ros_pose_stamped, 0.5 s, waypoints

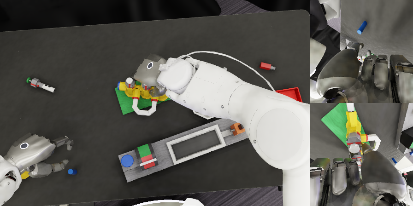R 522 2 69, 0 1 -100, -85 -53 0, 30, tips -49 -79 199, -47 -118 198, -28 -76 99, -8 -78 92, 10 -84 81. L 331 253 84, -11 -42 -90, 97 -22 -1, 25, tips -43 83 198, -42 117 199, -19 77 101, 2 79 94, 19 86 84. Camera 241 7 956, 25 -2 -97, -10 -100 0
right_pose: {position: {x: 0.5222, y: 0.0015, z: 0.0689}, orientation: {x: -0.875, y: 0.484, z: 0.003, w: 0.002}}
right_gripper: {position: 0.0298}
right_thumb: {thumb_x: -0.0486, thumb_y: -0.0792, thumb_z: 0.1988}
right_index: {index_x: -0.0472, index_y: -0.1175, index_z: 0.1977}
right_middle: {middle_x: -0.0278, middle_y: -0.0762, middle_z: 0.0992}
right_ring: {ring_x: -0.0078, ring_y: -0.0780, ring_z: 0.0924}
right_little: {little_x: 0.0102, little_y: -0.0841, little_z: 0.0813}
left_pose: {position: {x: 0.3310, y: 0.2532, z: 0.0842}, orientation: {x: 0.762, y: 0.608, z: -0.177, w: 0.134}}
left_gripper: {position: 0.0252}
left_thumb: {thumb_x: -0.0427, thumb_y: 0.0827, thumb_z: 0.1981}
left_index: {index_x: -0.0417, index_y: 0.1172, index_z: 0.1989}
left_middle: {middle_x: -0.0186, middle_y: 0.0775, middle_z: 0.1011}
left_ring: {ring_x: 0.0015, ring_y: 0.0794, ring_z: 0.0944}
left_little: {little_x: 0.0195, little_y: 0.0858, little_z: 0.0836}

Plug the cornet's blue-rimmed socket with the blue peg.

right_pose: {position: {x: 0.5220, y: 0.0014, z: 0.0688}, orientation: {x: -0.875, y: 0.484, z: 0.003, w: 0.002}}
right_gripper: {position: 0.0000}
left_pose: {position: {x: 0.2857, y: 0.2486, z: 0.0868}, orientation: {x: 0.775, y: 0.576, z: -0.206, w: 0.157}}
left_gripper: {position: 0.0250}
